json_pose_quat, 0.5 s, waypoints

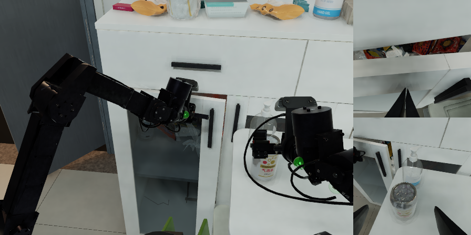R 238 -244 174, 90 10 -43, 11 -99 0, 88. L 487 -20 69, 83 -24 -50, -28 -96 -1, 2. Camera -338 -70 609, 82 9 -56, 11 -99 0
{"right": {"position": [0.238, -0.244, 0.174], "rotation": [0.031, -0.844, -0.046, -0.533], "gripper": 0.088}, "left": {"position": [0.487, -0.020, 0.069], "rotation": [0.066, 0.857, -0.125, 0.496], "gripper": 0.002}}

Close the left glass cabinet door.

{"right": {"rotation": [0.030, -0.844, -0.045, -0.534]}, "left": {"position": [0.517, -0.022, 0.072], "rotation": [0.055, 0.838, -0.093, 0.535], "gripper": 0.003}}
